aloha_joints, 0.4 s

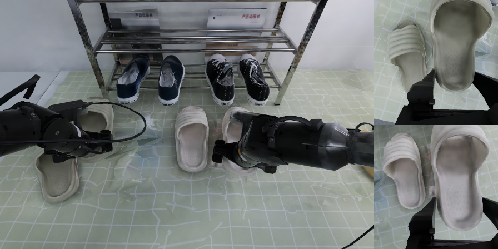R joints 44 96 -56 -32 44 81, 298 -115 74, 40 -10 -91, -24 -97 0, 92. L joints -9 83 -44 14 29 -38, 322 272 88, 43 6 -90, 24 -97 5, 83. Camera 9 26 518, 68 0 -73, 0 -100 0
[-0.159, 1.442, -0.765, 0.253, 0.509, -0.663, 0.83, 0.772, 1.673, -0.978, -0.564, 0.765, 1.417, 0.91]

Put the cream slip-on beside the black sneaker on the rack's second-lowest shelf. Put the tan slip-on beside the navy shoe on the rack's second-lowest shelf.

[-0.533, 1.298, -0.962, 0.608, 0.804, -1.203, 0.43, 0.696, 1.323, -1.027, -0.517, 0.943, 1.000, 0.51]
